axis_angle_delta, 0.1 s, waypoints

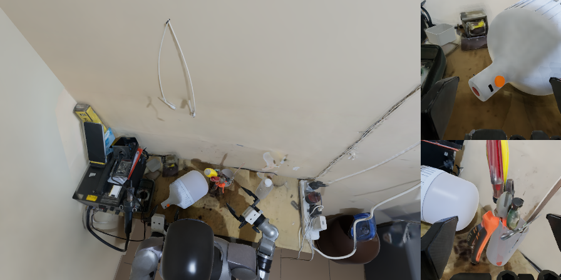R 216 -127 171, 68 73 -5, 69 -62 36, 81. L 167 148 86, 95 -11 -30, -11 -99 0, 81. Camera -27 -43 1038, 49 3 -87, 8 -100 1

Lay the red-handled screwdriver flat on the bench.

right position: -1.1 3.6 3.4; rotation: 0.49 -0.85 0.20 16.6
